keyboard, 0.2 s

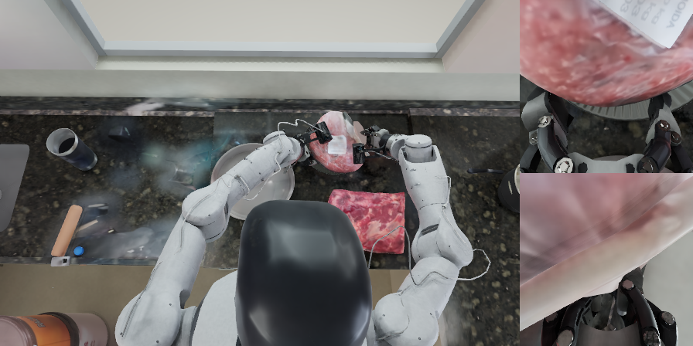R 366 1101 562, -47 65 60, -18 -74 65, 0. L 178 1116 502, 52 78 35, 39 15 -91, 94. Camera 1164, -1 94 35, 100 1 0

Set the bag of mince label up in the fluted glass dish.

L> x1
